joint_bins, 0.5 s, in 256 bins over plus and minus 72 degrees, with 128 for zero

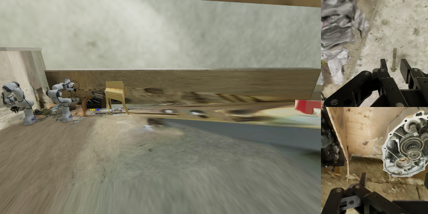R joints -3 -63 -8 -160 -4 127 -8, 352 -363 418, 51 -1 -86, 1 100 -1, 88. L joints 2 -18 61 -157 19 144 31, 206 625 125, 5 -8 -100, -24 97 -9, 27. Camera -2819 -1555 1229, 92 -17 -36, -19 -98 0

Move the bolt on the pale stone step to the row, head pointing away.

128 128 128 128 128 128 128 255 126 130 129 128 126 129 129 79
